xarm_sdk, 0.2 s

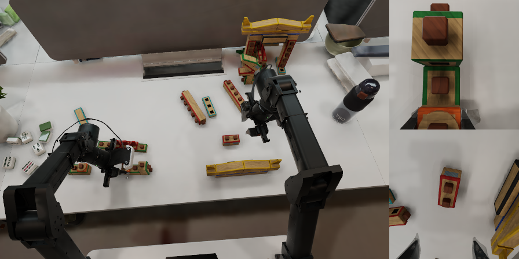R 424 -215 150, 6 25 -97, -98 -16 -10, 45. L 346 216 38, -4 -51 -86, -100 7 1, 31. Camera 39 -28 903, 46 -1 -89, -7 -100 -2
right.set_servo_cartesian([423.6, -214.6, 150.0, -173.8, 13.7, -79.1])
right.set_gripper_position(433)
left.set_servo_cartesian([346.0, 215.5, 37.5, 179.6, -30.7, -93.8])
left.set_gripper_position(302)

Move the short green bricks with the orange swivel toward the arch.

right.set_servo_cartesian([423.7, -214.6, 149.9, -173.8, 13.7, -79.1])
right.set_gripper_position(480)
left.set_servo_cartesian([345.3, 215.7, 35.3, 179.6, -30.7, -93.8])
left.set_gripper_position(431)
